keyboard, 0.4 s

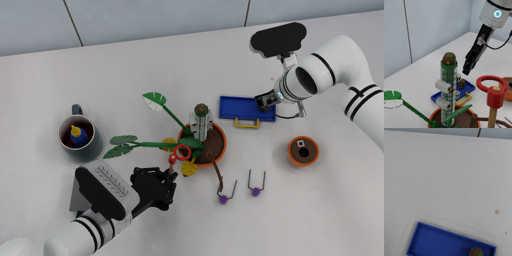R 166 946 418, -8 96 27, 96 1 27, 27. L -39 864 235, 57 57 59, 73 -1 -69, 5. Camera 1030, 0 94 35, 100 0 0

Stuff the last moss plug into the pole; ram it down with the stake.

R> a2 f25 w9 i6 j2 x1 L> x5
